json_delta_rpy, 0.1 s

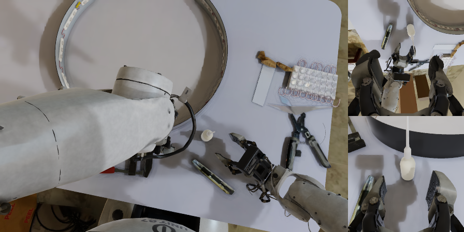R 313 -128 74, 42 87 -27, 90 -43 0, 64. L 300 33 284, 6 -12 -99, 100 -5 7, 69. Camera 220 3 897, 18 3 -98, 19 -98 0

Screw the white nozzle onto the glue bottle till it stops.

{"right": {"position": {"x": -1.0, "y": -1.8, "z": 3.1}}}
